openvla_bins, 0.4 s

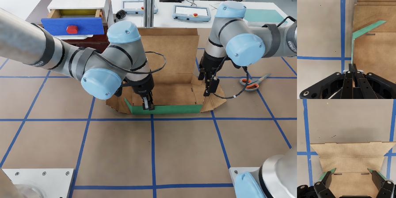R 223 -47 733, -3 65 76, 5 76 -65, 88. L 10 29 670, 23 61 76, -5 -77 64, 4. Camera 577, 2 -65 -76

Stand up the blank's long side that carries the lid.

128 128 128 128 128 128 254 127 130 128 128 128 128 73
